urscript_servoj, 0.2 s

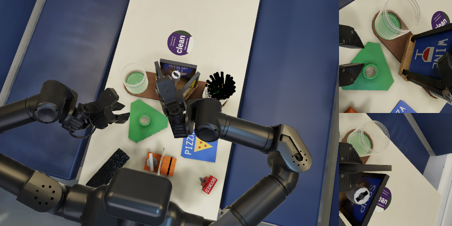R joints -84 -42 81 -128 -124 28 -64, 449 24 217, 60 37 -71, 54 -84 1, 14. L joints -82 79 -70 -139 134 63 45, 320 155 163, 32 -30 -90, -67 -74 1, 29. Camera 166 -68 1259, 17 4 -98, 22 -98 -1
servoj([-1.4646, -0.7415, 1.4133, -2.2268, -2.1717, 0.4964, -1.1253]) # right
rq_move(222) # right
servoj([-1.4251, 1.3767, -1.2235, -2.4322, 2.3360, 1.0991, 0.7898]) # left
rq_move(186) # left

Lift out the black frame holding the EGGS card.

servoj([-1.4582, -0.7356, 1.4193, -2.2309, -2.1708, 0.4895, -1.1360]) # right
rq_move(255) # right
rq_move(183) # left
